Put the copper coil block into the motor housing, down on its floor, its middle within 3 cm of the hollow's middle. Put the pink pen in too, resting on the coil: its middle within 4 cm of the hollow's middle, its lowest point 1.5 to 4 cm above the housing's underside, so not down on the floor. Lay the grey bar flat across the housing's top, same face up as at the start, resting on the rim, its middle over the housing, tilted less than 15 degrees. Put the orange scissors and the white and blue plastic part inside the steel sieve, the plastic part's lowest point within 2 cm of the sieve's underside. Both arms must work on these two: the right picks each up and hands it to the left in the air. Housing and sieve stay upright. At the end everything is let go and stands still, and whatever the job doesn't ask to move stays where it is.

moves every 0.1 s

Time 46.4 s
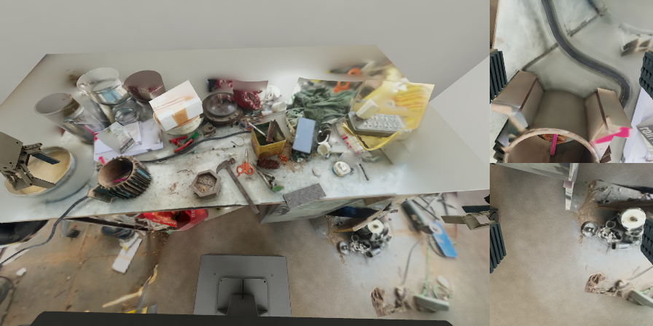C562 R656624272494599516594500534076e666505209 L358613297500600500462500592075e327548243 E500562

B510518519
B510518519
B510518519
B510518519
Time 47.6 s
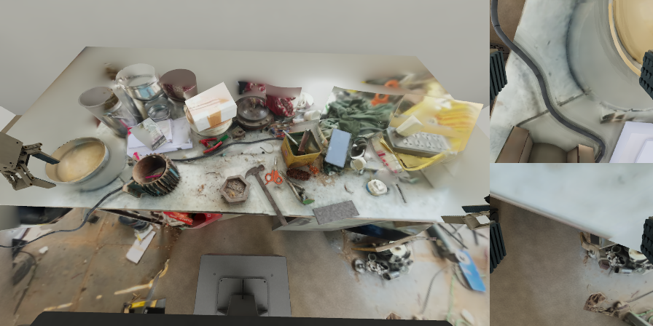C562 R657623274494599516594500534076e667504211 L359612298500600500461500592075e329548245 E500562

B510518519
B510518519
B510518519
B510518519
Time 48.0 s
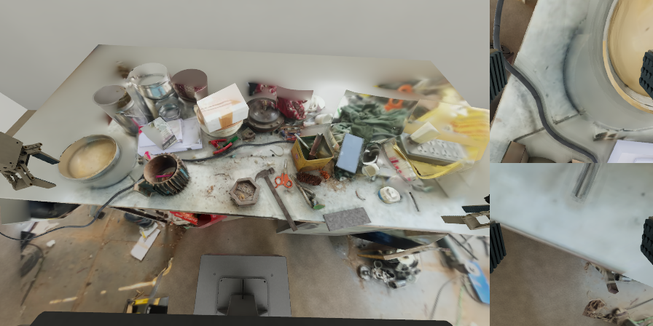C562 R654623271494599516594500534076e664504208 L356612295500600500462500592075e325548242 E500562

B510518518
B510518518
B510518518
B510518519
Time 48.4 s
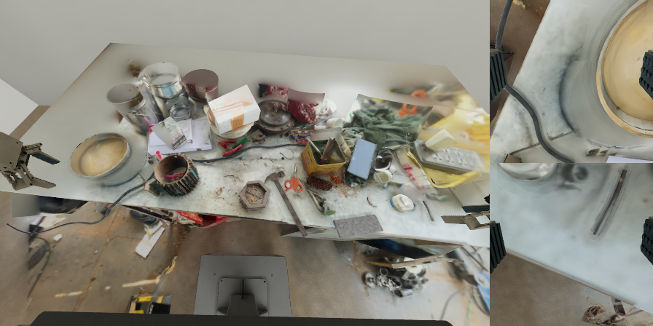C562 R656622274494599516594500534076e666503211 L358611300500600500462500593075e328546246 E500562

B510518519
B510517519
B510517519
B510517519
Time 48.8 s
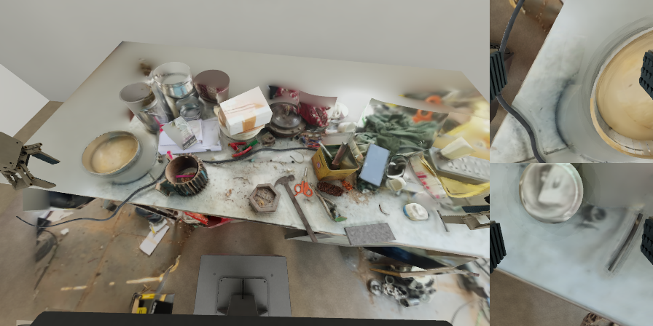C562 R655621272494599516594500534076e665502209 L356610296500600500462500592075e326546243 E500562

B510518519
B508514514
B506509509
B504505505
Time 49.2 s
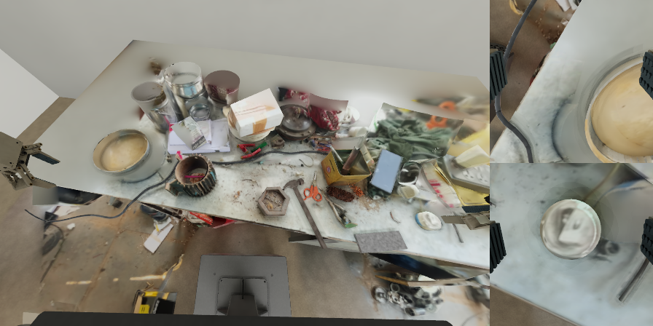C562 R657622272494599516594500534076e667503209 L358611298500600500462500593075e328547244 E500562

hold
hold
hold
hold
R502516496e504506503
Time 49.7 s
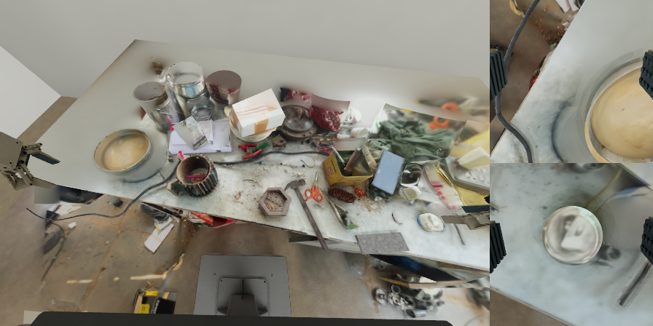C562 R657624271494598516594500534076e667504209 L359611298500600500462500593075e328547245 E500562

R505543488e512519510
R505546484e513521510
R502523489e506510504
R500505496
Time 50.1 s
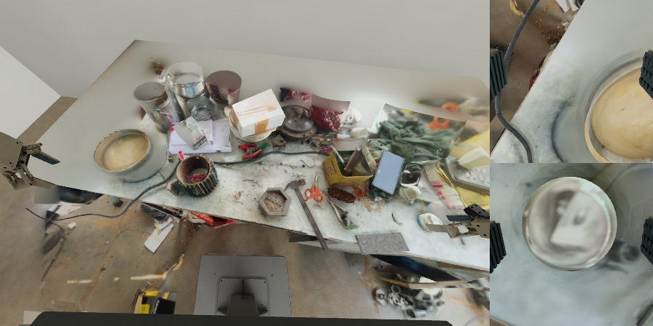C562 R659636267494598516594500534076e671510212 L359611298500600500462500593075e328547245 E500562

hold
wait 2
R499506501
R499512502
R499514501500499500500
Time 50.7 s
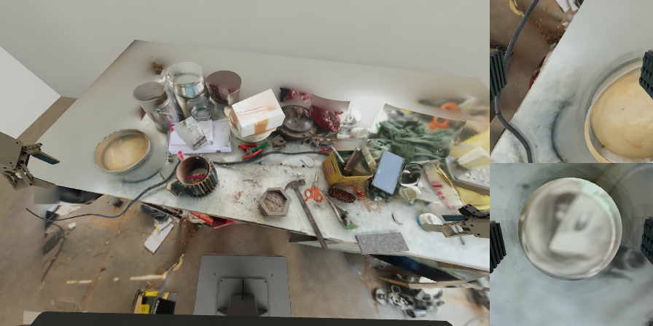C562 R658640268494598516594500534076e671511214 L359611298500600500462500593075e328547245 E500562

R499510500
R499504499500500500460
R500500500500500500460
R500500500500500500460
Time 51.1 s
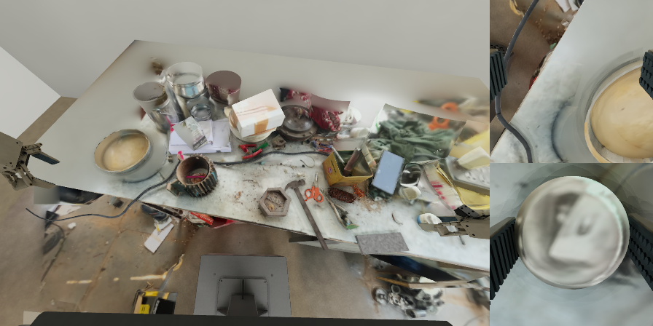C562 R658641268494598517594500534059e671512216 L359611298500600500462500593075e328547245 E500562

R500500500500500500460
R500500500500500500460
R500500500500500500460
R500492500
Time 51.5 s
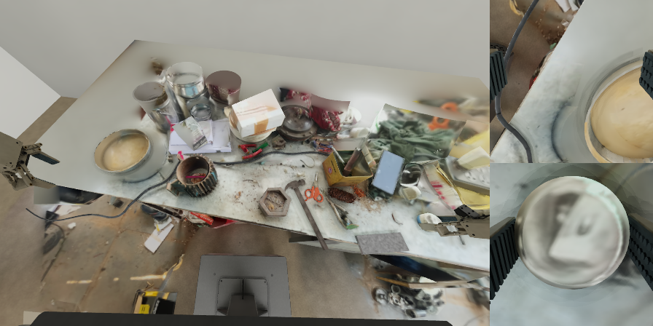C562 R658640268494598516594500534059e671511215 L359611298500600500462500593075e328547245 E500562

R500485500
R500472501
R500462501
R501458502
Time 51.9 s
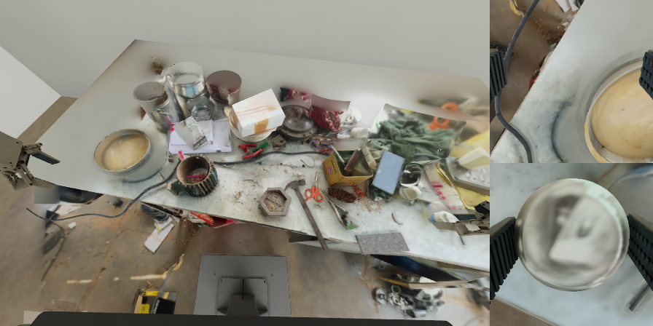C562 R658628267494599516594501534059e669507207 L359611298500600500462500593075e328547245 E500562

R501457502
R501466502
R501476502
R500488501
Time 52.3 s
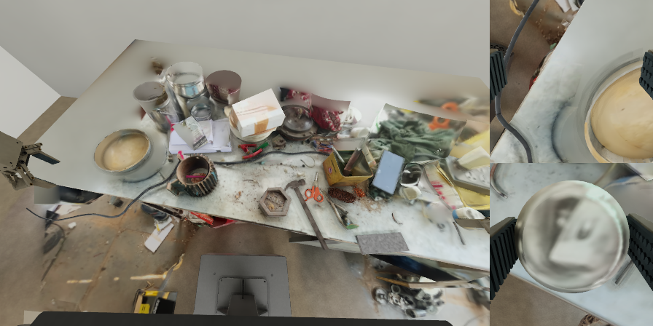C562 R658615268494598516594500534059e666502200 L359611298500600500462500593075e328547245 E500562

R500497501
hold
hold
R499498502500501500490e499498501
R497493509501503501490e496495505
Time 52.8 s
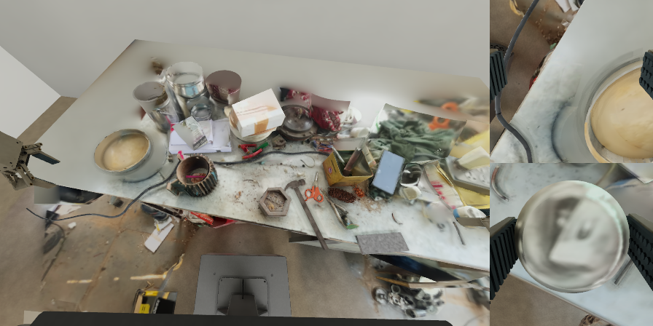C562 R658614269494598517594501533059e665501201 L359611298500600500462500593075e328547245 E500562

R493487518502506502490e493491509
R487481526503509503490e490487515
R479476535503512504490e487484520
R470473543503513506490e484483527
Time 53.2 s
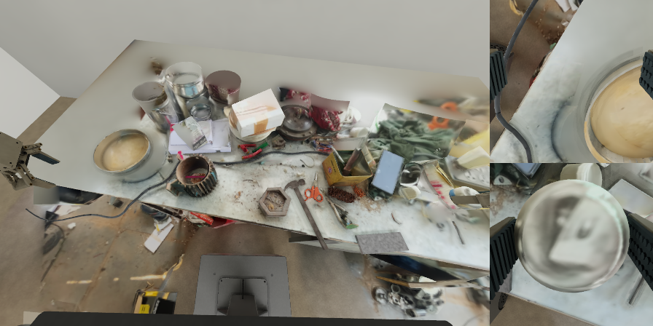C562 R650605282491597523598505518059e660496208 L359611298500600500462500593075e328547245 E500562

R459471549504513509490e481483532
R446471553503514511490e478485537
R431472555502514514490e476488542
R415474555500513518490e474492546
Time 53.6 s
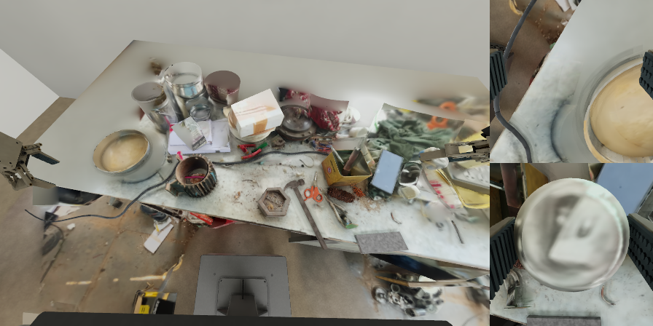C562 R624592307477593530597525497059e651490225 L359611298500600500462500593075e328547244 E500562

R402476551497512521490e472497550
R390478544495512525490e470502551
R381479535491512528490e470508551
R376478524486511529490e470515551
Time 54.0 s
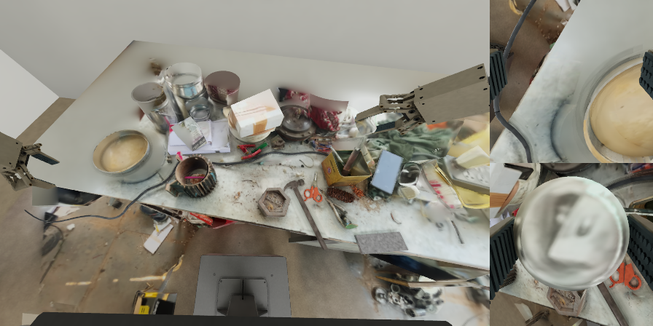C562 R575581326448580529577559474059e639492247 L359611298500600500462500593075e328547244 E500562

R375476515483510531490e470521549
R380472507479510532490e470525545
R390470501475510532490e471529541
R402467498473509531490e473531536
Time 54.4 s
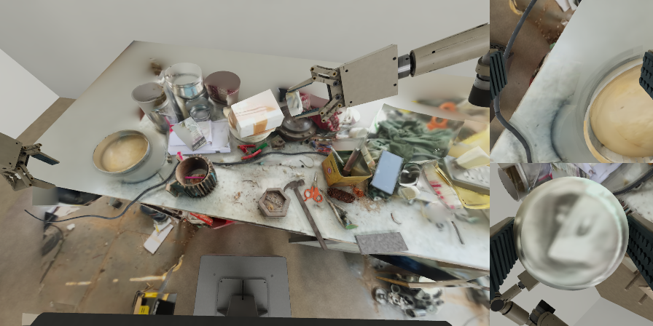C562 R525567330418554518536573442059e627503266 L359611298500600500462500593075e328547244 E500562

R416465497472508529490e475532531
R430466498472507526490e478532526
R445469500474506523490e480530521
R458472502476505520490e483527516
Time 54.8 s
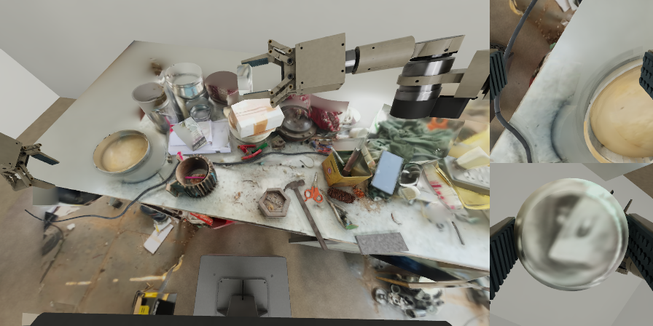C562 R497553330404524512502551414059e618515276 L359611298500600500462500593075e328547244 E500562

R470478503480503516490e486522512
R480485504486502512490e490516508
R489492502492502507490e495510505
R496497500497501502490e499503501
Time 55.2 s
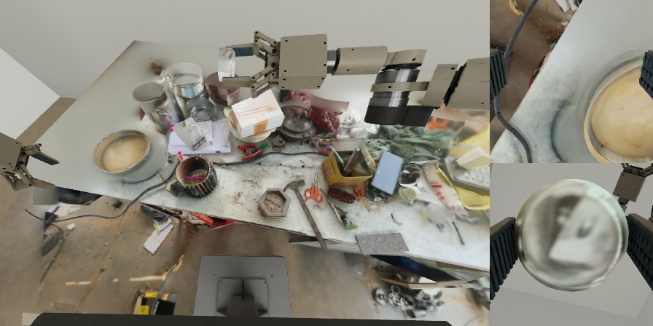C562 R490547332401511512493535406059e614521280 L359611298500600500462500593075e328547244 E500562

hold
hold
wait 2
L506499505501500499500e501500502
L525496518504499494500e505501510
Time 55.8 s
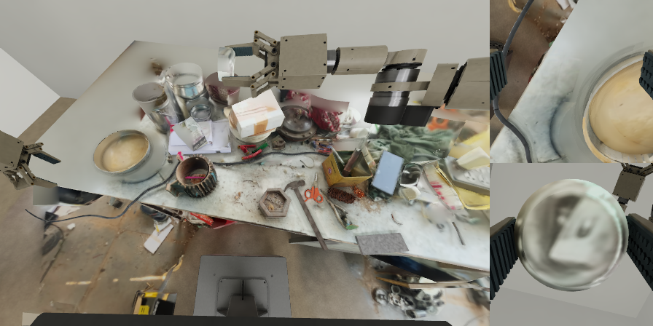C562 R489547332401511512493534406059e614521280 L362611300502600502462500592075e329547246 E500562

L552492533507497488500e510504519
L578488542509495482500e516507528
L603481544508494475500e522512534
L623470539504492468500e529517538
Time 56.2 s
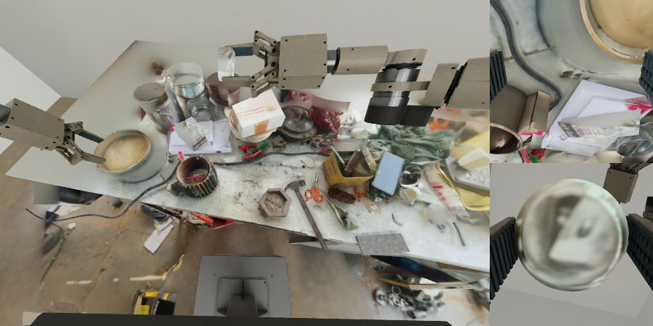C562 R490547332401511512493534406059e614521280 L400603317534593514453503588075e338551258 E500562

L635458530499491461500e534524538
L637446520492490456500e539531535
L626435511484490453500e542536530
L607427506478490453500e543539523
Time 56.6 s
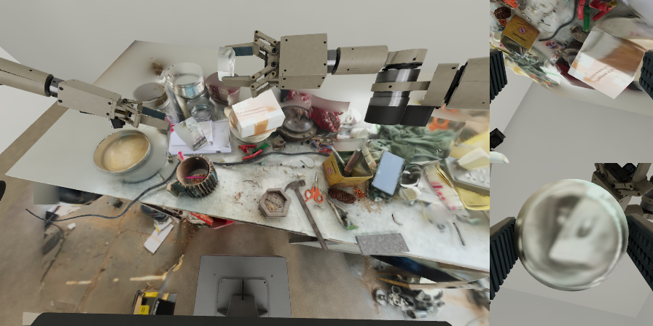C562 R490547332401511512493534406059e614521280 L457576325584553512457551575075e354564271 E500562

L582427507474491456500e543540516
L558433509472493460500e540537510
L537446512473494467500e534531505
L520463512478496476500e526524501
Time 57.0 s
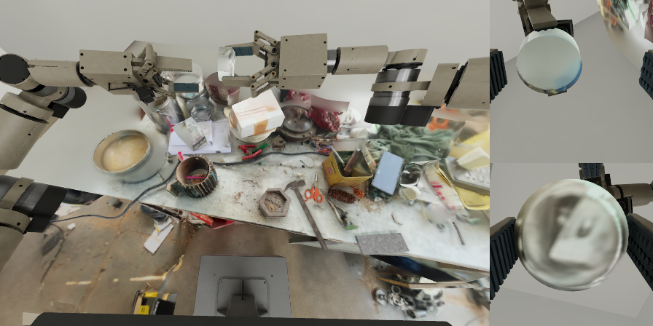C562 R490547332401511512493534406059e614521280 L479550329599506511490591541075e369578275 E500562

L509480508487499486500e516514500
L503493503496500495500e506505500
hold
hold
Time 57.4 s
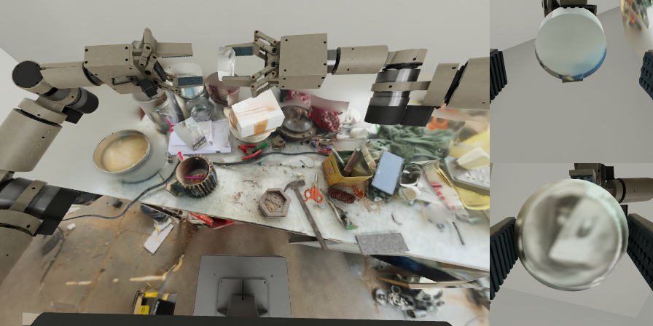C562 R490547332401511512493534406059e614521280 L480547330599499511497594534075e373581275 E500562

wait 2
R497498500 L503497500
R494495500 L506494500
R492492499 L509492500
R490490498 L511491500
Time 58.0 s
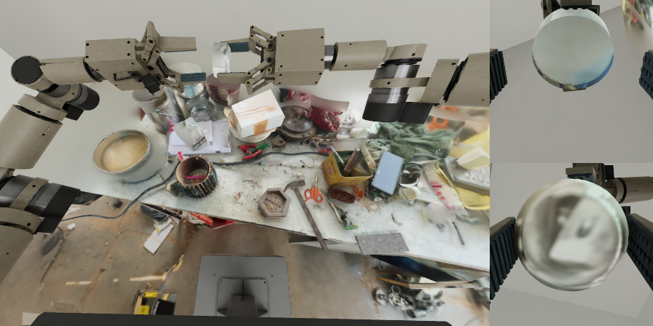C562 R487544331401511512493534406059e612520279 L483544330599499511497594534075e375580276 E500562

R489490498e485489496 L511490500
R489490499e484489496 L511489500
R492494499 L507493500
R496496499 L504496500
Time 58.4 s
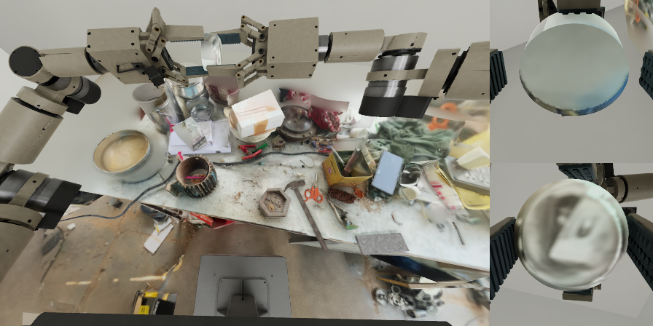C562 R483541331401511512493534406059e607517278 L487540330599499511497594535075e377577278 E500562

R498498500 L502498500500500500460
R499500500 L501500500500500500460
L500500500500500500460
L500499499500500500460
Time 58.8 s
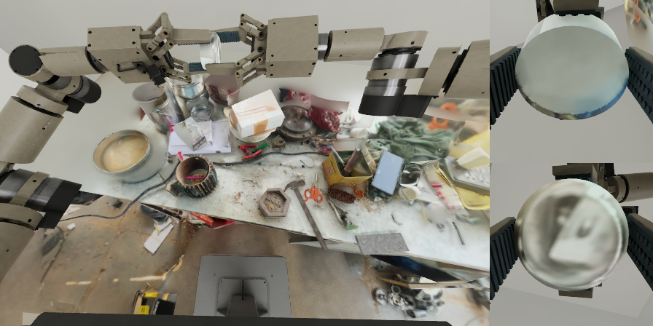C562 R483540331401511512493534406059e607517278 L487540330599499511497594535058e377577278 E500562

L500500499500500500460
L500500500500500500460
hold
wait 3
R500500500499499500514
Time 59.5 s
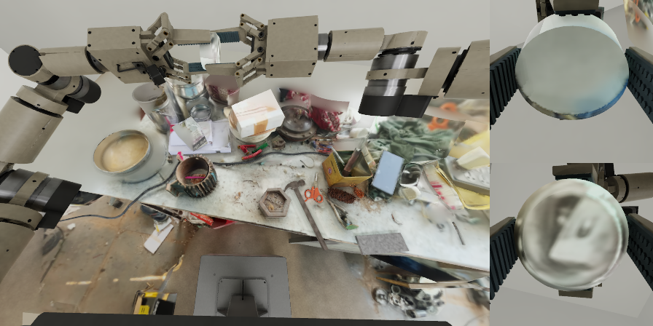C562 R483540331401511511493534406059e607517278 L487540330599499511497594534058e377577278 E500562

R500500500499499500512
R503498500500500500510 L497497500
R506495499 L495494500
R511489500 L490489501
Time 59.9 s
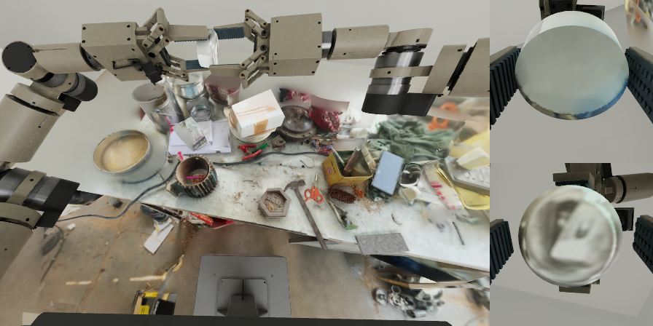C562 R485539331401511511493534406069e608516278 L486538330599499511497594535058e376576278 E500562

R514486500 L486485501
R511489500500500500460 L488488501
R508493500500500500460 L492492501
R504496500499500500461 L496496501
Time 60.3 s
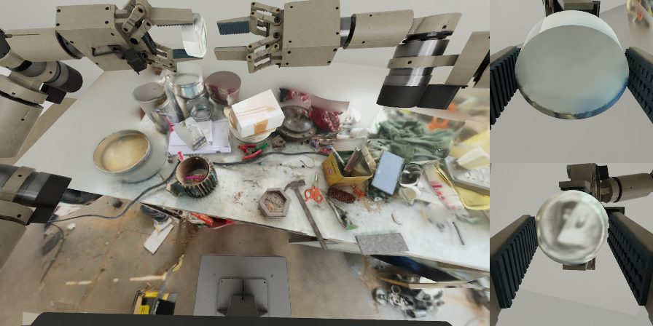C562 R489535331401511512493534406036e611513276 L482534331599499511497594535058e374573279 E500562

R501499501499500500479
R500500500500499500493
hold
hold
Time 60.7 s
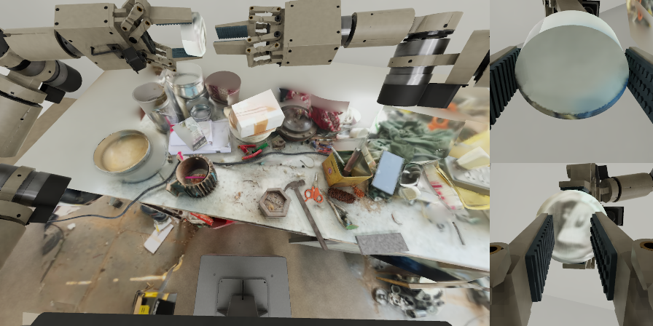C562 R489535331401511511493534406023e611513276 L481534331599499511497594535058e374573279 E500562

hold
hold
hold
hold
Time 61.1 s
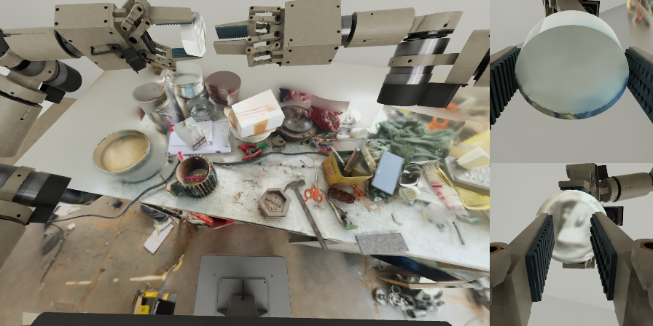C562 R489535331401511511494534406023e611513276 L481534331599499511497594535058e373572279 E500562

hold
L500510501501500503490e498500499
L497536507505498513490e494496499
L489569515510497525490e489491499
L472596522512498535490e485486498
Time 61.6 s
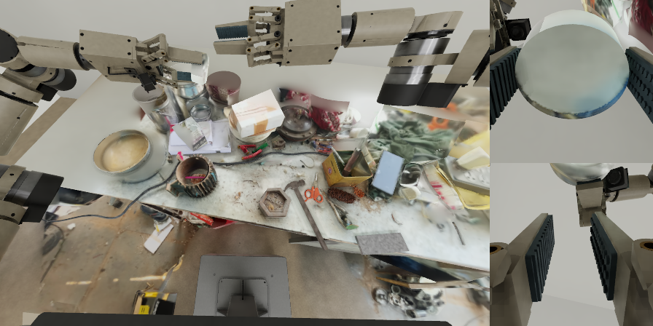C562 R489535331401511511494534406023e611513276 L477556335596525515471585544058e370570278 E500562

L447615526512498543490e482484497
L418620526510499547490e480483495
L391614522506500549490e480482494
L373598513501500548490e482483494
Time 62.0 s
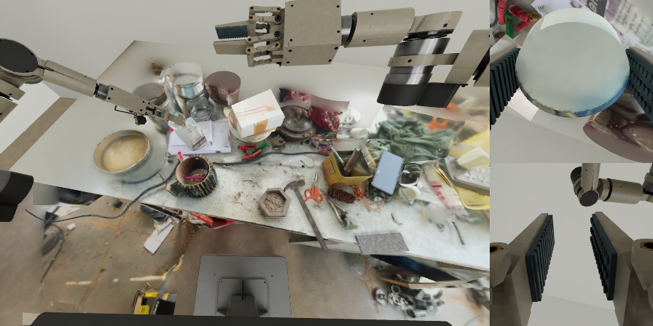C562 R489535331401511511494534406023e611513276 L438607345556580521424538553058e362563276 E500562

L368575502497500543490e484485494
L379551493494500536490e486488494
L404531489494499527490e490491495
L443515492496499515490e494495497
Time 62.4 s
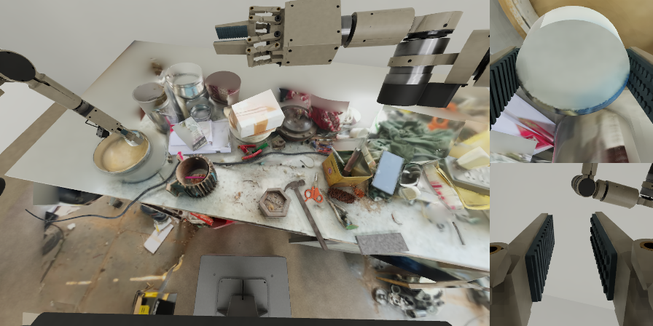C562 R489535331401511511494534406023e611513276 L392627344512598516414502552058e357558274 E500562

L479505497498500505490e498498499
L497501500
hold
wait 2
L500506500
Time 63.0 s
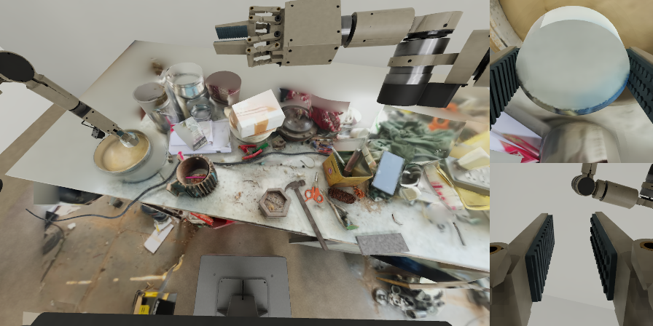C562 R489535331401511511494534406023e611513276 L389628343509598515414501552058e356558274 E500562

L500512500
L499514499
L499514499
L500514500
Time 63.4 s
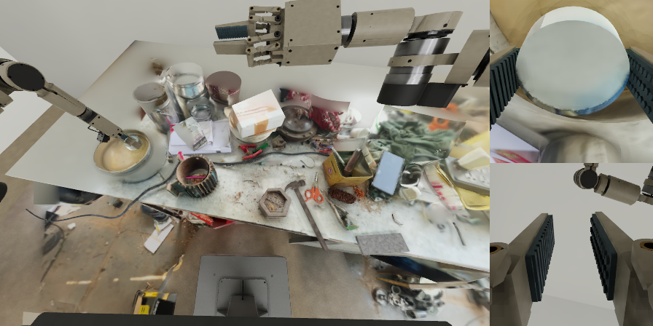C562 R489535331401511511494534406023e611513276 L389634343510598515414501552058e356561273 E500562

L500514500
L500515499
L499515499
L499508500
